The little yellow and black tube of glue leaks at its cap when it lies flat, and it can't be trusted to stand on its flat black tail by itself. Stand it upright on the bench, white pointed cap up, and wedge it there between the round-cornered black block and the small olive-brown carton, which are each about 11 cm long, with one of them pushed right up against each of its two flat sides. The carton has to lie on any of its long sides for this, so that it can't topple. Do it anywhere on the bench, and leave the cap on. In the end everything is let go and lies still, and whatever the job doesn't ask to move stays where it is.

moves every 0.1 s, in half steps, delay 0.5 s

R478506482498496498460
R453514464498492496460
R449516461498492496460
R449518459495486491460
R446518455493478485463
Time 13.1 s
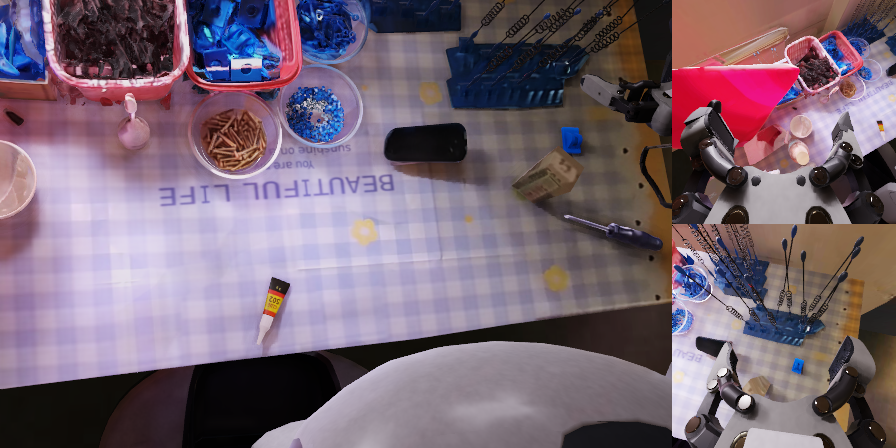C572 R632666336472560575594500535121e635657216 L439626303529557577593502464121e446635194

R453514462495480488478
R455516462495478486492
R450520457494472481500
R462514471495480488500e533486489
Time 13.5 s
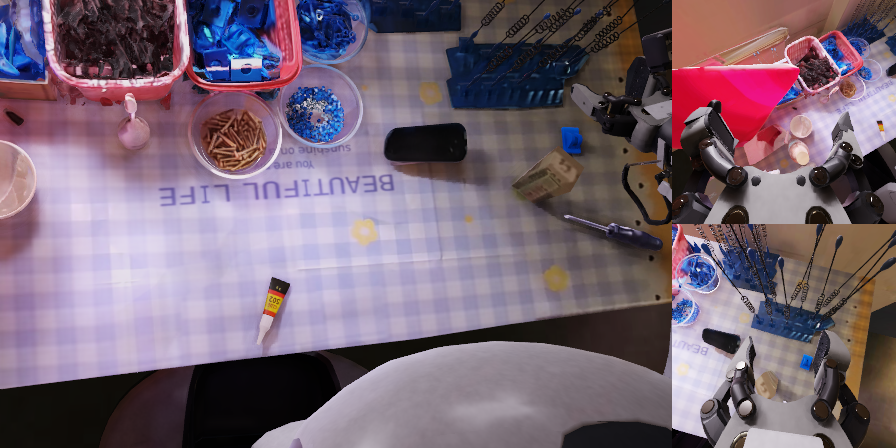C572 R625668330471562573592497539070e633657211 L439626303529557577593502464121e446635194

R463512469495480488500e537484491
R454518458493472483500
R465514469495480488500
R464514471497480488500
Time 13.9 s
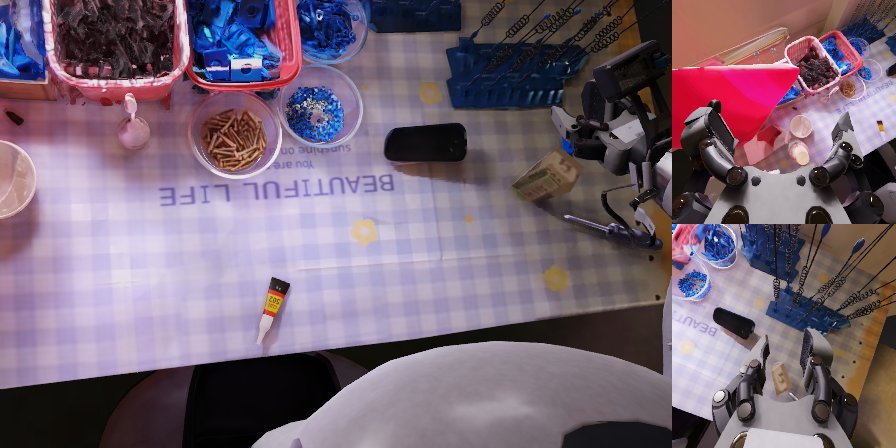C572 R615671323467568565584490554041e635656207 L439626303529557577593502464121e446635194

R453518462495470484500e538484505
R464512471495478490500e539482508
R468512471495478488500
R455516462495472484500
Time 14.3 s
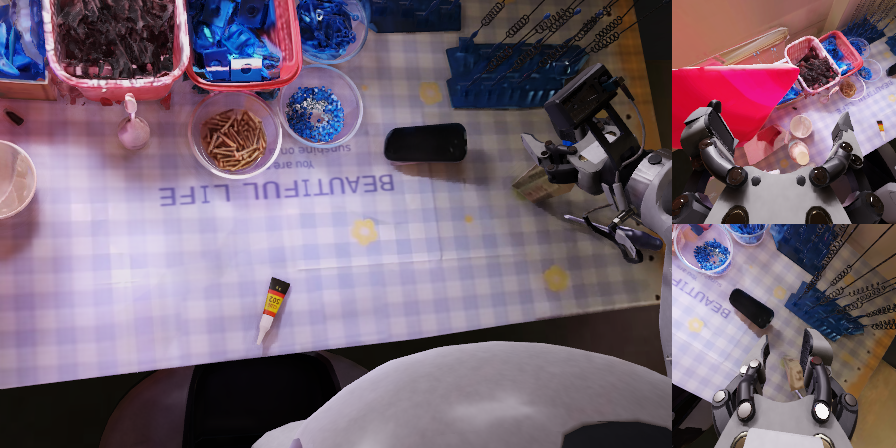C572 R607674316464574557573484567040e641654206 L439626303529557577593502464121e446635194

R444518455496466482500
R444518457496464482500e539482534
R445518459497464484500e544478544
R450518457498464482500
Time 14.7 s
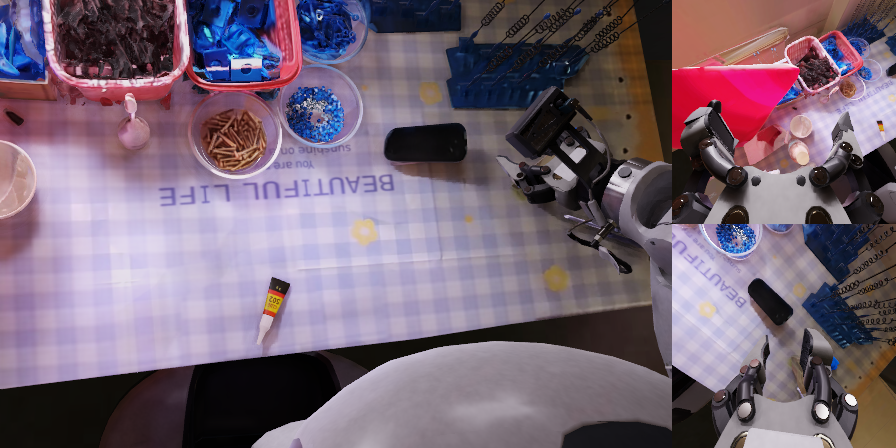C572 R599677310462579549560481578040e646651207 L439626303529557577593502464121e446635194

R450518457498464482500
R447516459498464482500e515490558
R447516461497466484500e514488566
R453518462498464482500
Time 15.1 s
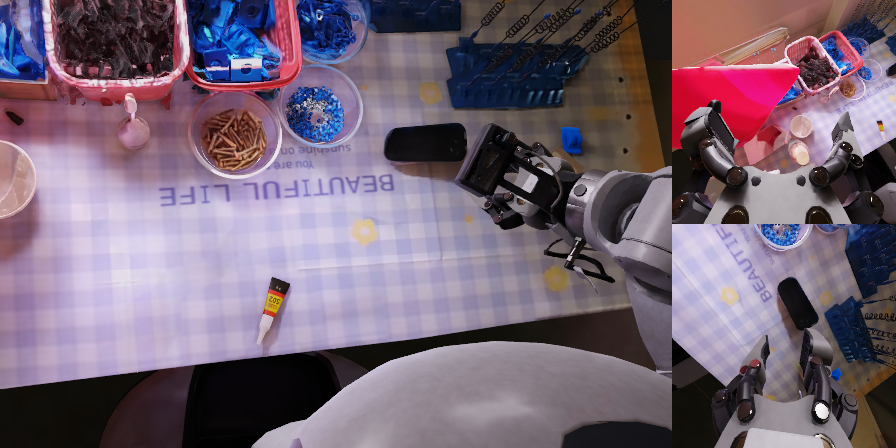C572 R589681301462585537538478590040e651650212 L439626303529557577593502464121e446635194

R451518462498464482500
R445516463497466484500e486498569
R443516463499466486500e501476597
R453518466502464482500
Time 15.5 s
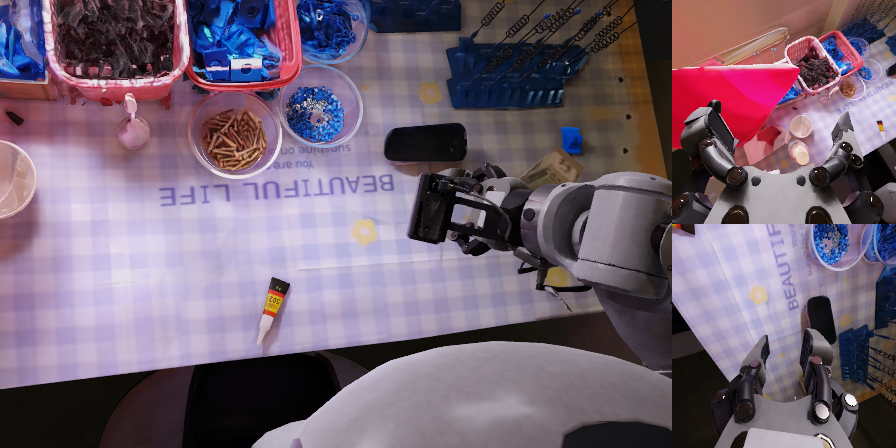C572 R578685292465590526512477597040e654648221 L439626303529557577593502464121e446635194

R457518466500462480500
R455516468500464482500e471454620
R454514474504464482500
R454514474504462480500
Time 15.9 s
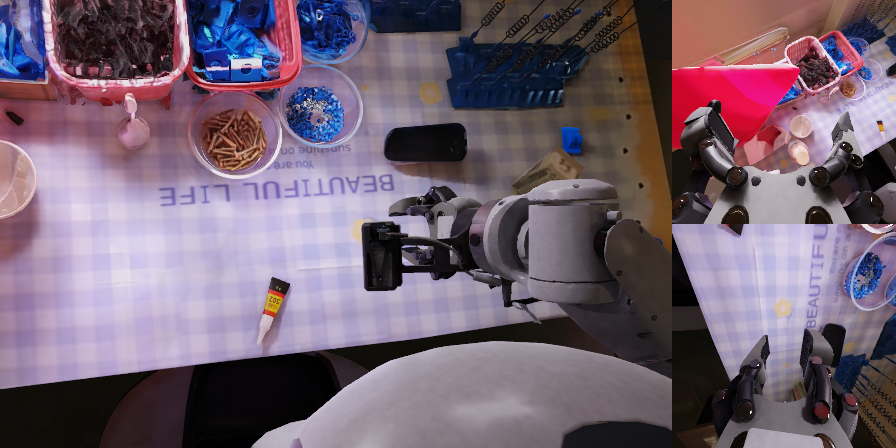C572 R567689283471594516485479597040e651647234 L439626303529557577593502464121e446635194

R451516467502464482500e427454596
R452514472504464482500
R452514472504462482500
R451516469504464482500e402460560
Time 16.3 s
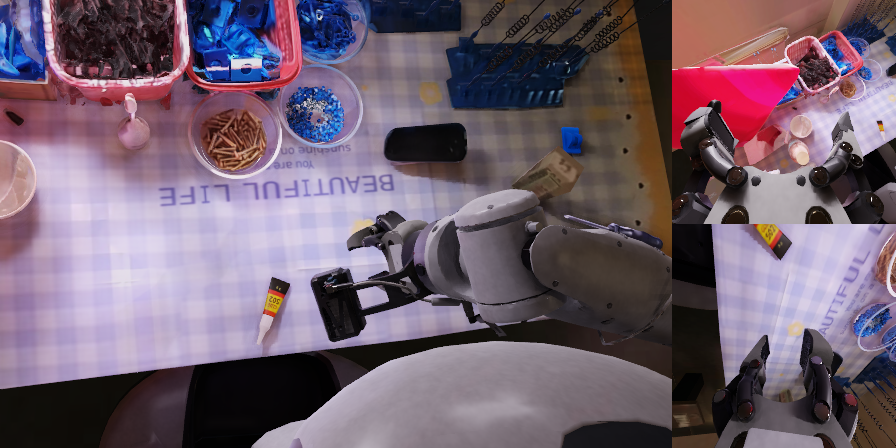C572 R559693275481598509459484590040e648640255 L439626303529557577593502464121e446635194

R451516469504466482500e397460549
R452514472505468484500
R462512477503476490500
R470512479501486494500e440476515
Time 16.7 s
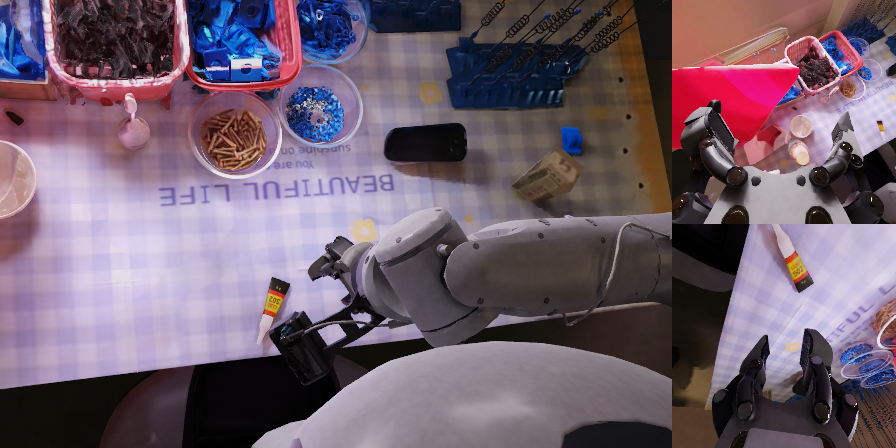C572 R550696268492600505436491576040e634633271 L439626303529557577593502464121e446635194

R475512484500494496500e448468517
R479510490502494496500
R483510490502494498500
R485508489e465472511
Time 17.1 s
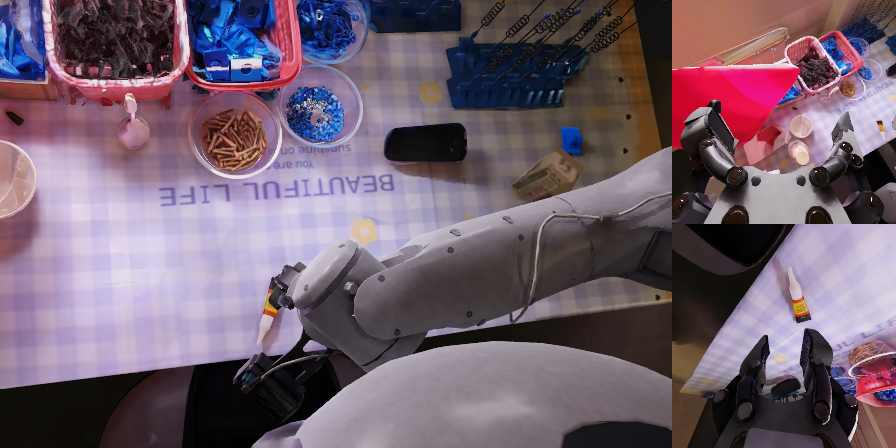C572 R541700262502600507420497560040e616627279 L439626303529557577593502464121e446635194

R489508487500496498500e463462515
R490504499504496496500
R488504497502496498500
R489506493e467470507
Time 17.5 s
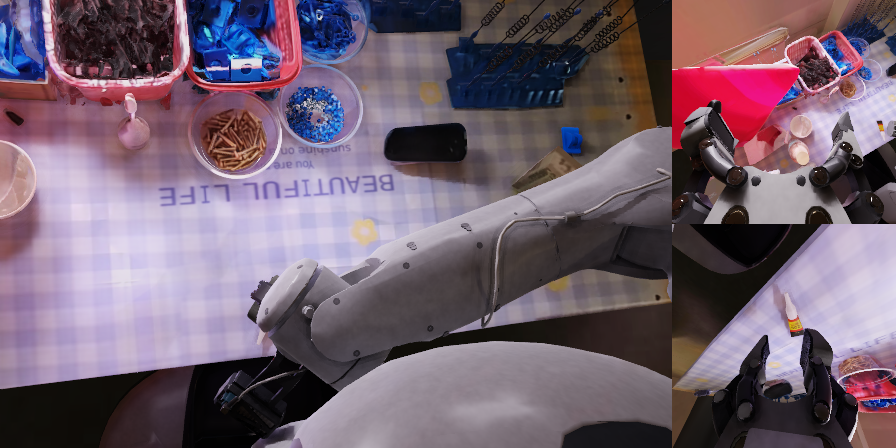C572 R536702259504600507417500556040e607623281 L439626303529557577593502464121e446635194

R493506493e467460511
R498500504
hold
hold
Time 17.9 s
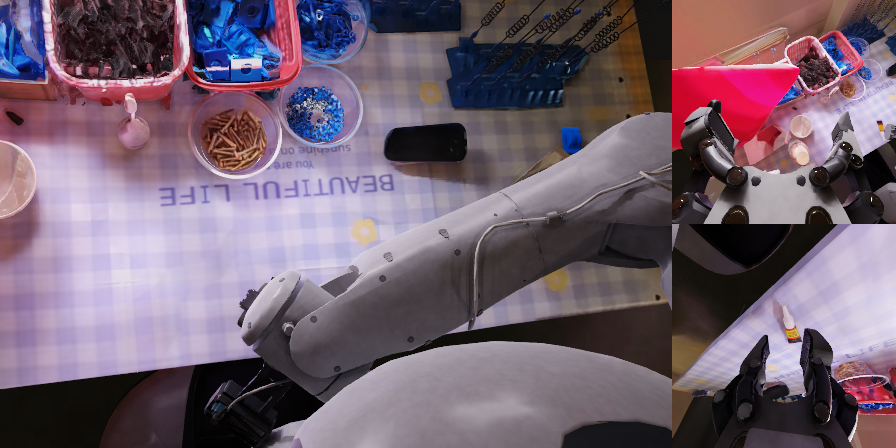C572 R534703257505600508416500554040e601619283 L439626303529557577593502464121e446635194

hold
R500506500500498498500
R502510502
R502514504498498498500
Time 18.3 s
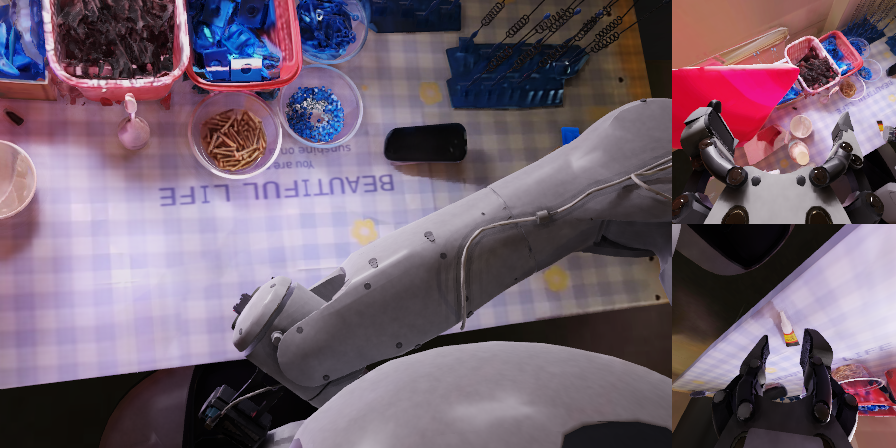C572 R533704256505600508415500553040e597614284 L439626303529557577593502464121e446635194

R502514504498496500500e488482503
R500514504e486480503
R501512508
R502514504
R502516502
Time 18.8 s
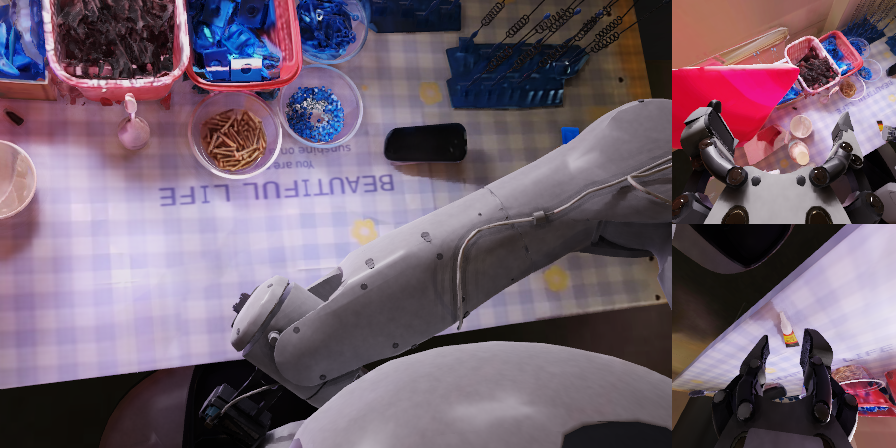C572 R533705256506600508415501552040e596614284 L439626303529557577593502464121e446635194

R502516500
R500510500
R500506498
R498506498
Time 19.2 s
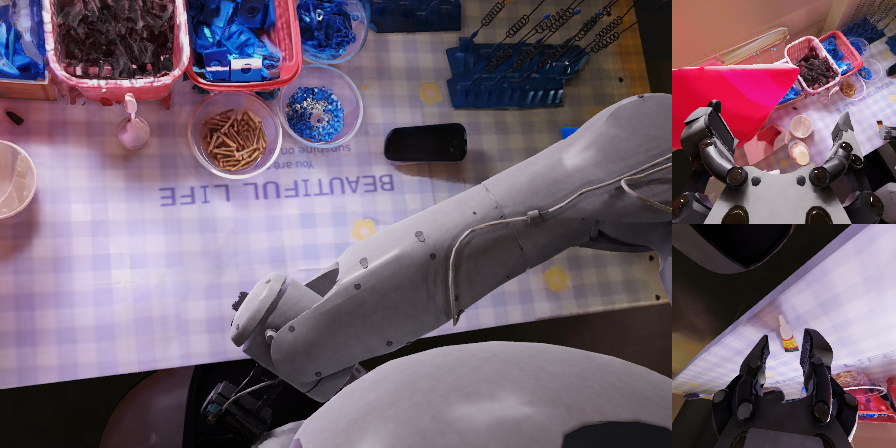C572 R533708257506600507414501551040e595612284 L439626303529557577593502464121e446635194

R500506498
R500506498
R500506498
R500506498
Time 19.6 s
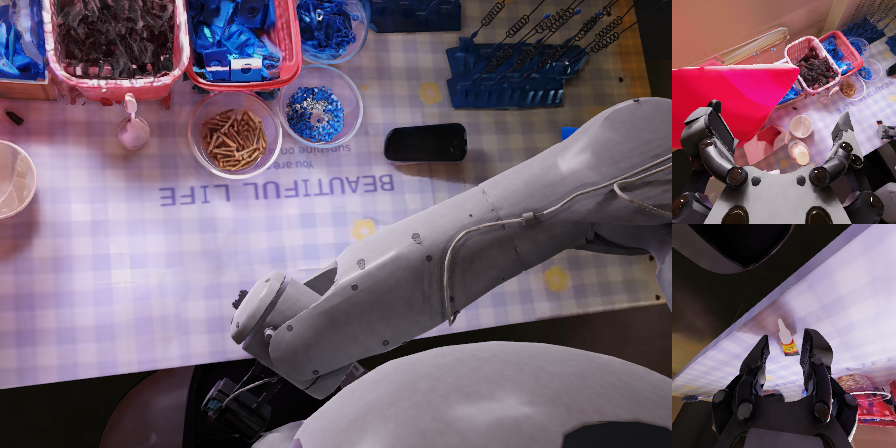C572 R533710258506600507414501551040e595613284 L439626303529557577593502464121e446635194

R500508498
R500500500
hold
hold
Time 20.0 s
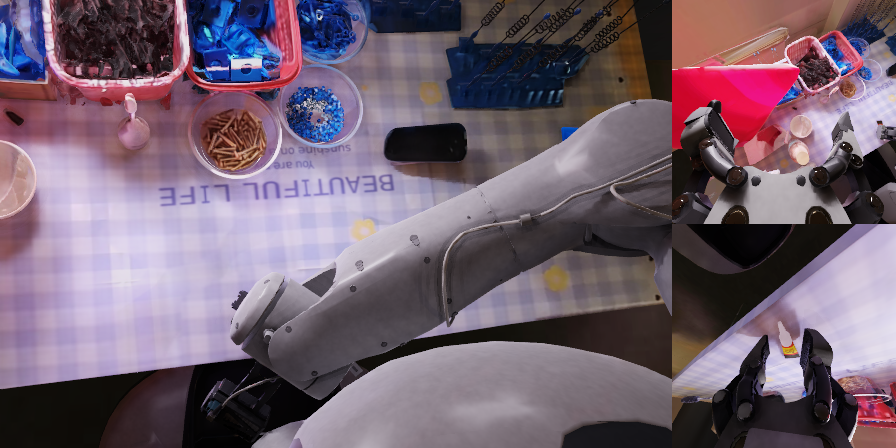C572 R533711257506600507414501551040e595614283 L439626303529557577593502464121e446635194

hold
R500500500500500500494
R500500500500500500494
R500500500500500500488
R500500500500500500488
R500500500500500500488
R500500500500500500488
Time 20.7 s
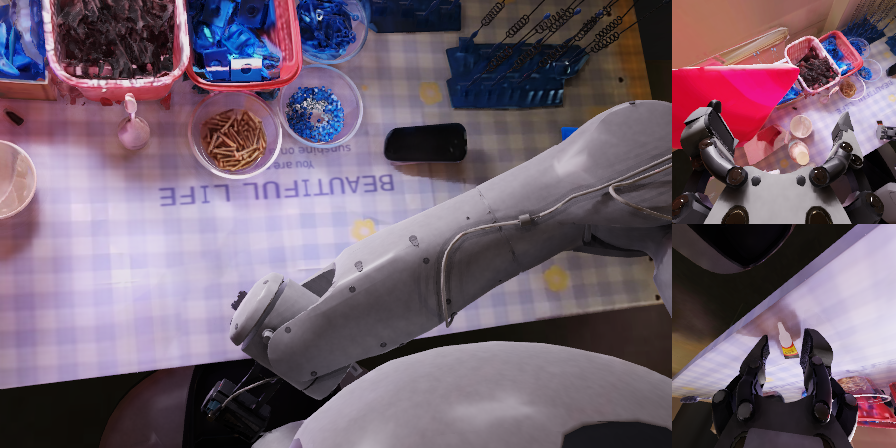C572 R533711257506600507414501551040e594614283 L439626303529557577593502464121e446635194

R500500500500500500488
R500500500500500500490
R500500500500500500491
R500500500500500500494
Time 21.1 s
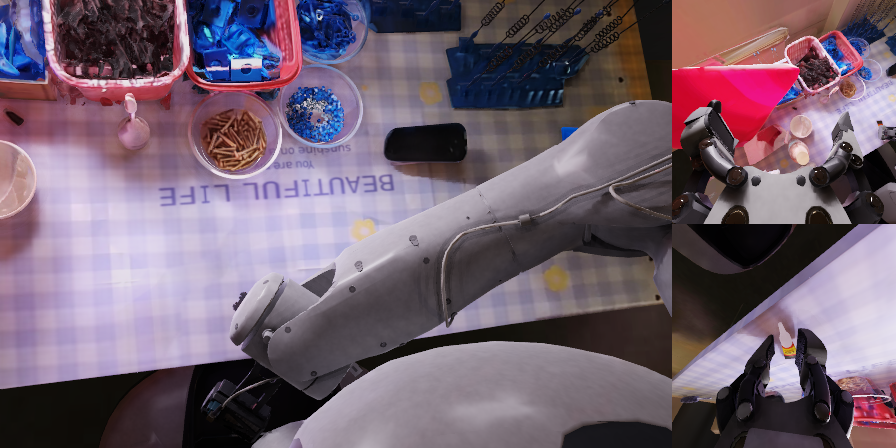C572 R533711257506600507414501551025e594614283 L439626303529557577593502464121e446635194

R520488520500500500494
R539476540500500500504
R540474546
R542478546502502504500
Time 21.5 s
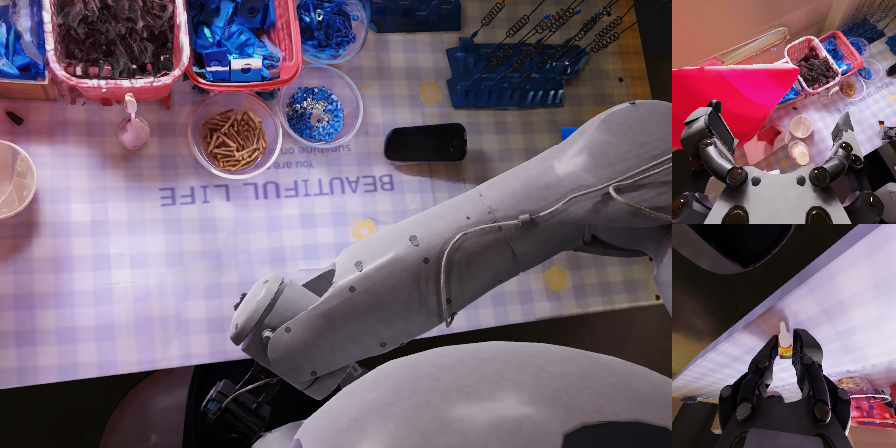C572 R533711257506600507414501551017e595614284 L439626303529557577593502464121e446635194

R546478546499504506500
R556478553499506506500
R537484537499504506500
R537484535501512512500
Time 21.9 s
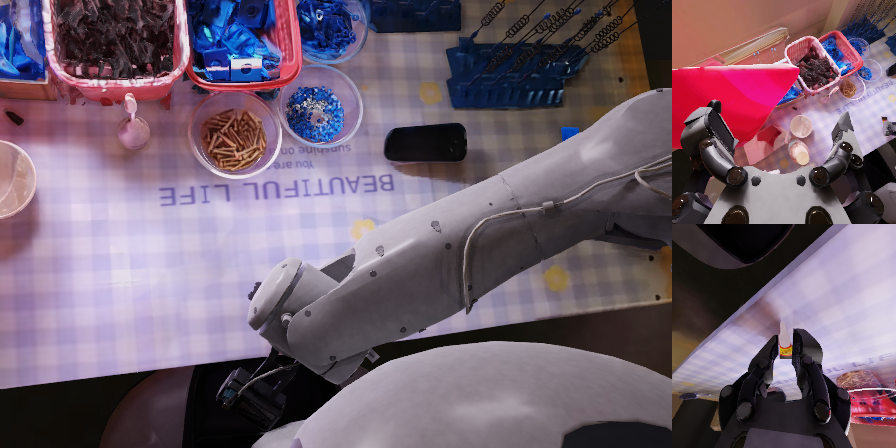C572 R538709262506600507414502551016e600611286 L439626303529557577593502464121e446635194

R544482542500520520500
R541486538501518516500
R537488531501522516500
R536486529500528522500
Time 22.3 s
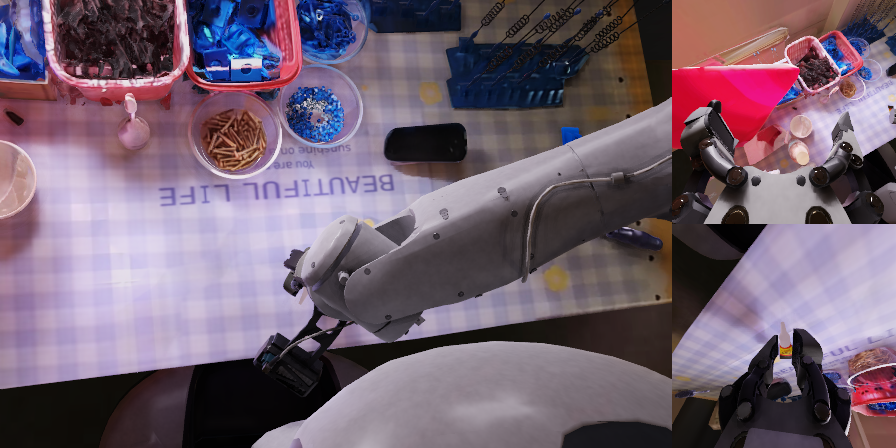C572 R546705270502600507415498552016e613605289 L439626303529557577593502464121e446635194

R541488534502532524500e600508465
R539490532502532522500e594512458
R534492523500534524500
R530490523502534524500
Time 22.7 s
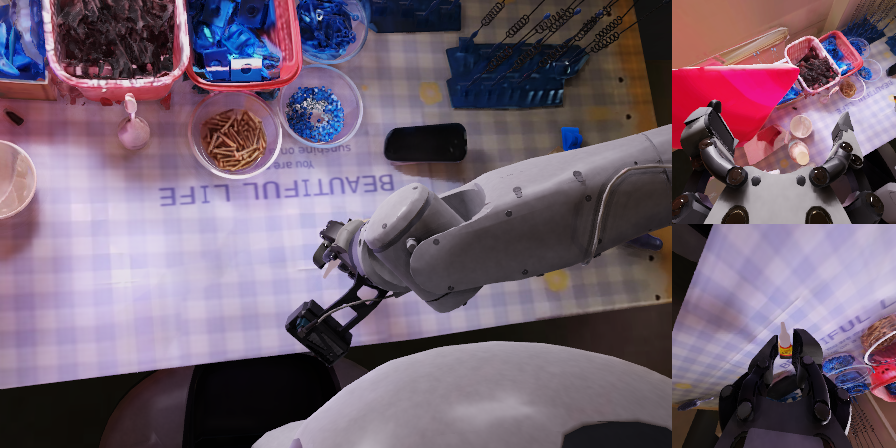C572 R553702277491599508422488562016e628603288 L439626303529557577593502464121e446635194

R532492519502532522500
R528494519502532522500
R529496517502532522500
R529496515504532522500
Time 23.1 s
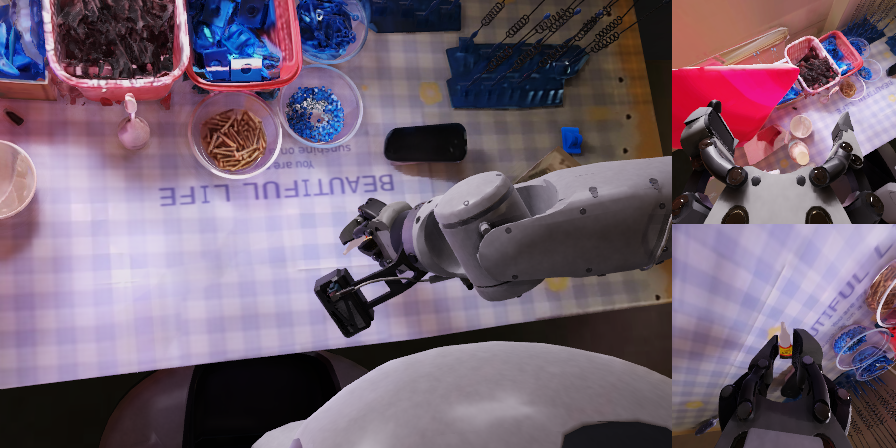C572 R559699284476596513440475576016e646604281 L439626303529557577593502464121e446635194

R527496514504532522500
R525498512502532522500
R525498512502532522500
R525498510502532522500
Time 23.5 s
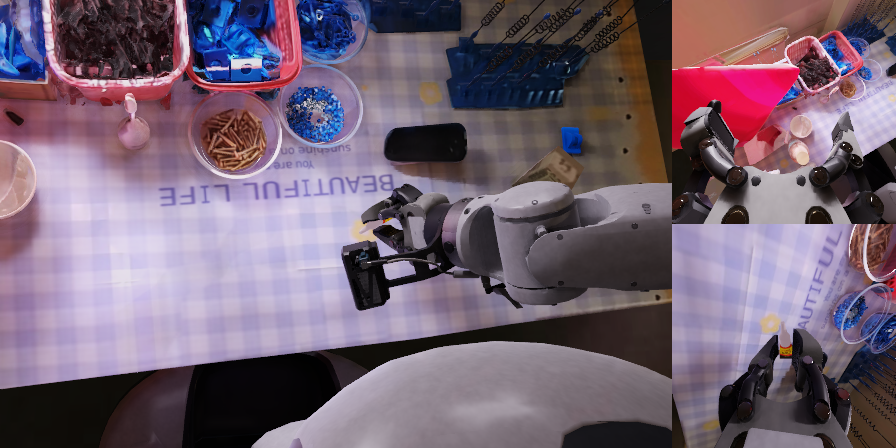C572 R564697289463590523465464587016e658605273 L439626303529557577593502464121e446635194

R523498510502532522500e526520454
R521498512502532522500e522520456
R521498510504532522500
R521500508504532520500
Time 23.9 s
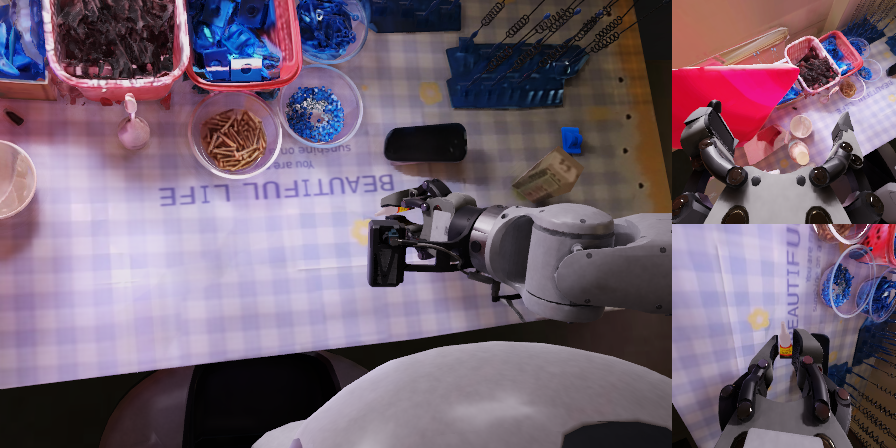C572 R568696293455582535493457590016e667607264 L439626303529557577593502464121e446635194

R519502508502530520500
R517500510502530522500
R521500510504532522500
R519502508504532522500
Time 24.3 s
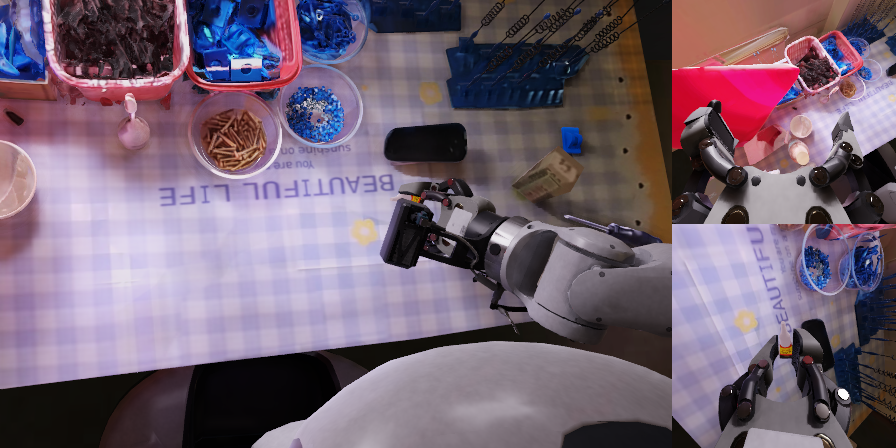C572 R572694297451572549522455587016e672610256 L439626303529557577593502464121e446635194

R517504508504530522500
R517502508504530522500
R516502505504530522500e497540464
R514502505504530522500e494546459
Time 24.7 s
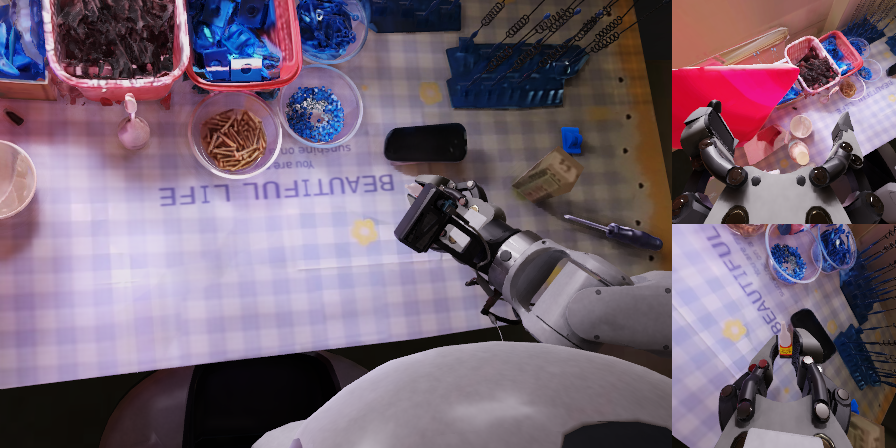C572 R576693300453562563548458577016e673613251 L439626303529557577593502464121e446635194

R516506505502532522500
R514506505502532522500
R512504505504530522500
R512504505506530523500e481560420
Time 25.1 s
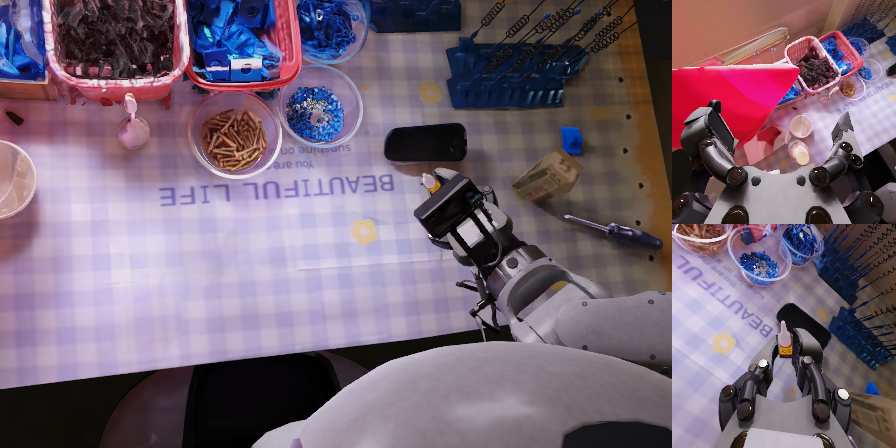C572 R580692303459551575571465562016e673619247 L439626303529557577593502464121e446635194

R516506503504532524500
R516510499502532524500
R518508504504532524500
R520510504504534524500
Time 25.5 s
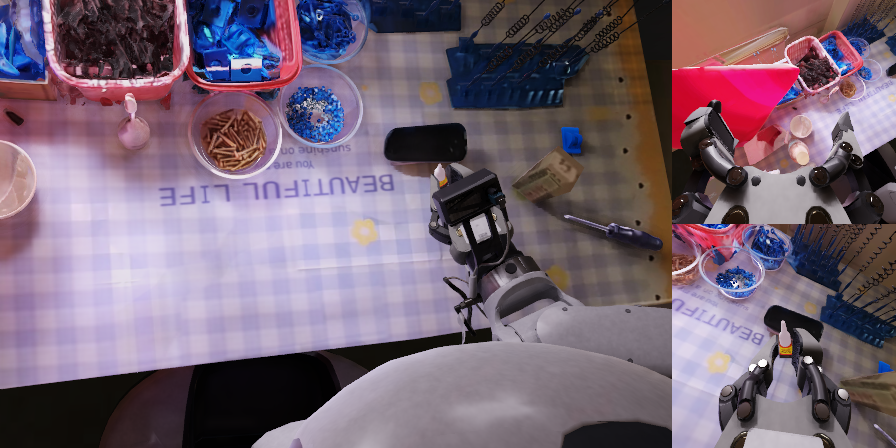C572 R584691305470542585587476542016e670627239 L439626303529557577593502464121e446635194

R510508501501520514500e467532447
R506510501499510508500
R512512503501510508500
R512512503501510508500
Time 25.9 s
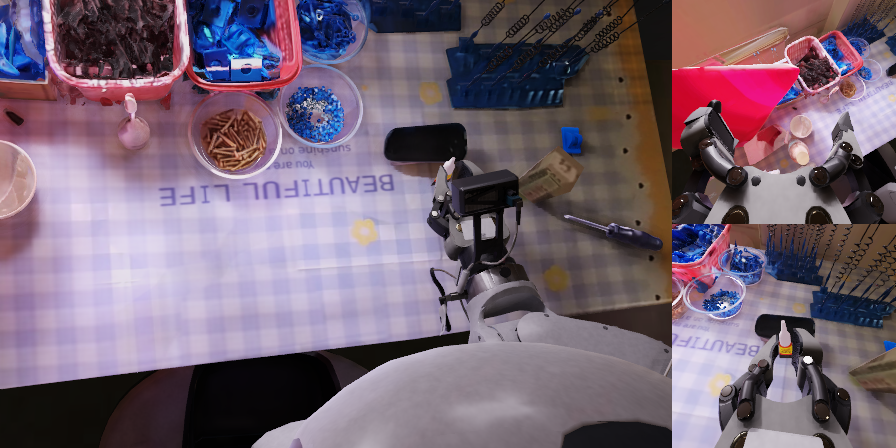C572 R587691307483534593597491521016e666638225 L439626303529557577593502464121e446635194

R510512503501510508500e473518461
R508510505501510506500e470518459
R512514503499512506500
R506508501499506506500
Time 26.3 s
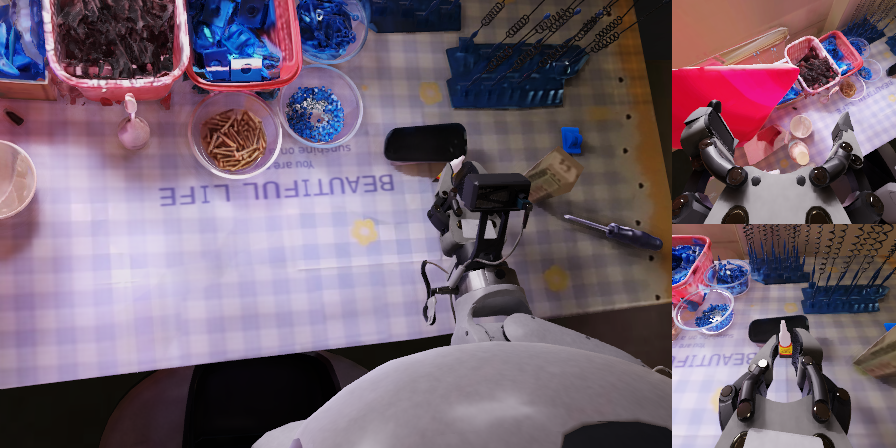C572 R590692308492531595600500508016e660644216 L439626303529557577593502464121e446635194

hold
Re491504487
Re491504489
hold
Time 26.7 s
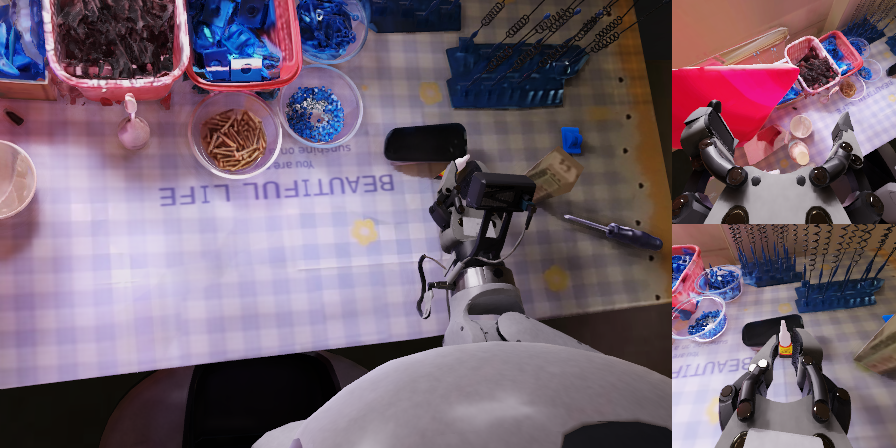C572 R592694309497529596600505501016e655646210 L439626303529557577593502464121e446635194

hold
hold
R497502506
R499504512500502498500
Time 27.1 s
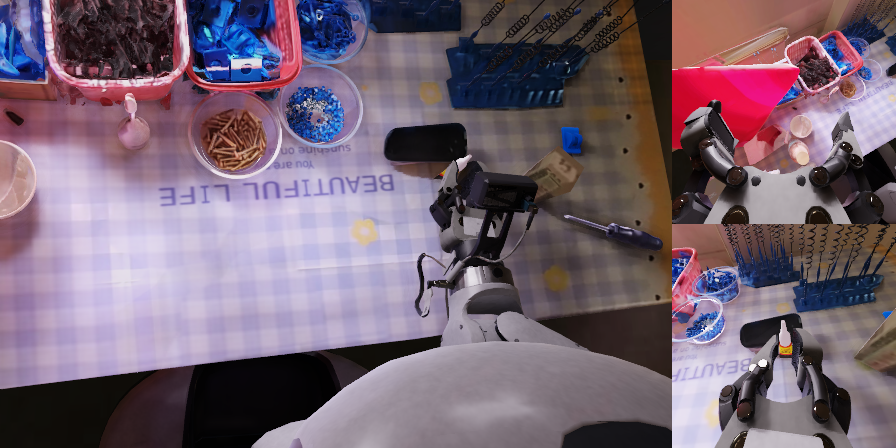C572 R593695309498529596600506500016e654647208 L439626303529557577593502464121e446635194

R499504516
R497504516e475512486
R497504514e472512479
R503506510500506500500
R501506510
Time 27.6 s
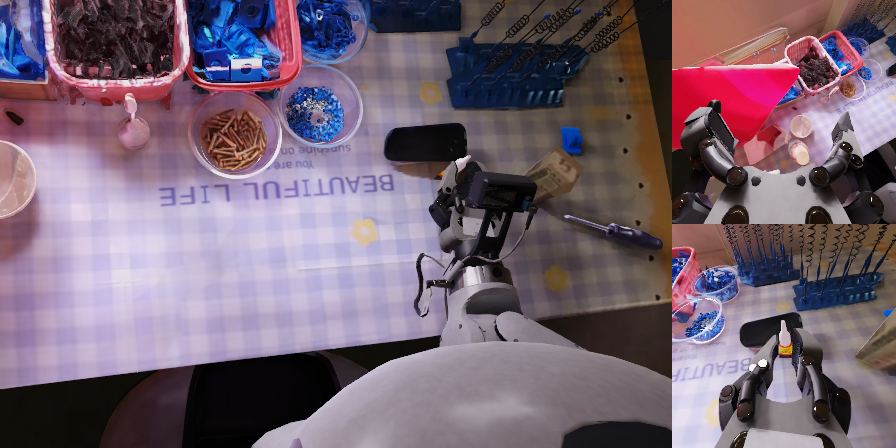C572 R593695310499529596600506499016e653648207 L439626303529557577593502464121e446635194

R499506506
R500506502
R500506500e480504476
R500506500e476506472
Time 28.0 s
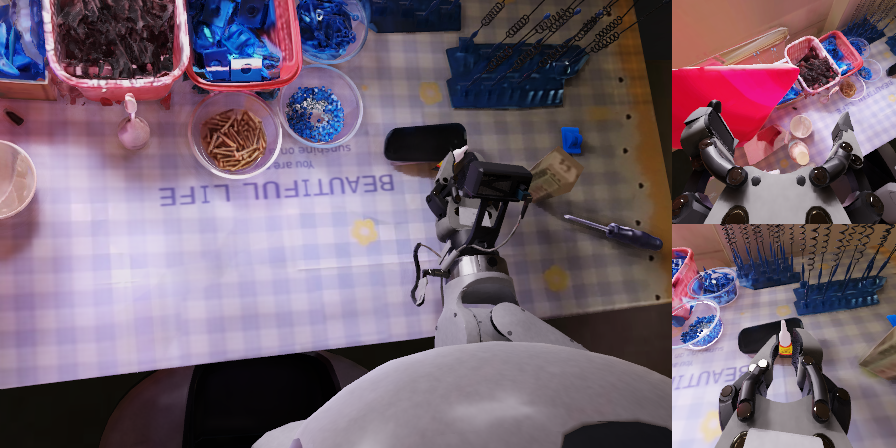C572 R592696313500529596600505499016e649650206 L439626303529557577593502464121e446635194

R504510496
R502508498
R500506498
R500506500e483504482
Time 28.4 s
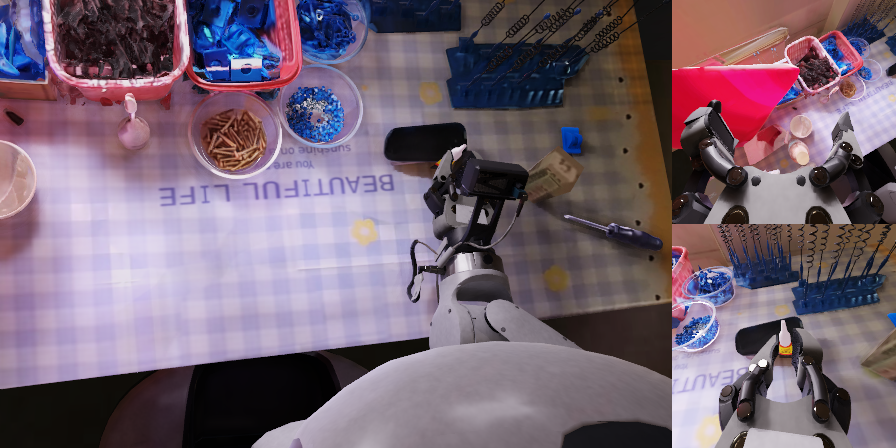C572 R592697314501528596600505498016e647651205 L439626303529557577593502464121e446635194

R500508500e480504478
R502510496
R502510496
R500500500500500500500
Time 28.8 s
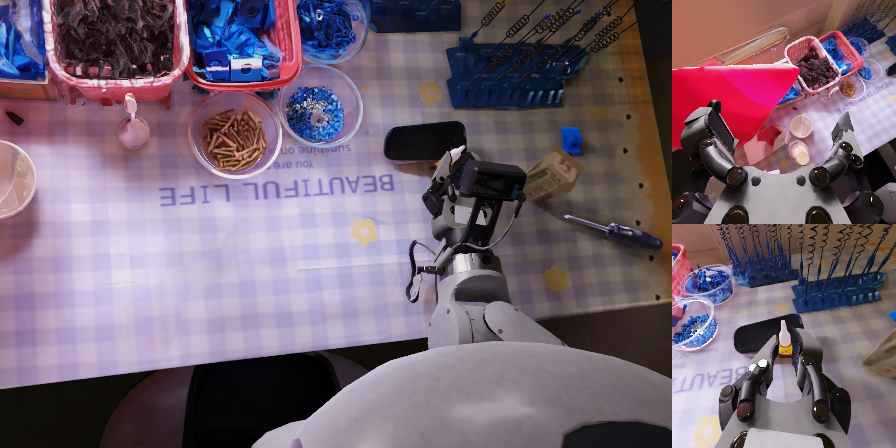C572 R592698313501528596600505497016e644651202 L439626303529557577593502464121e446635194

hold
hold
hold
hold
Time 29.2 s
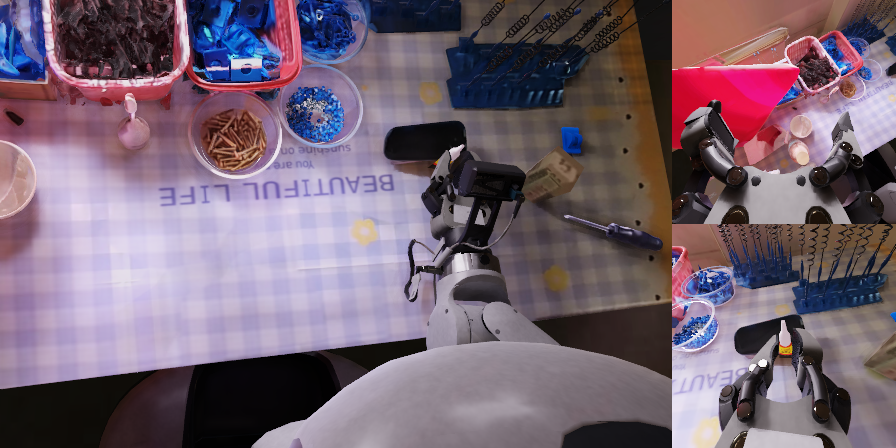C572 R592698314501527596600506497016e642652200 L439626303529557577593502464121e446635194

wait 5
R500500500500500500516
R500500500500500500516
R500500500500500500511
hold
hold
hold
hold
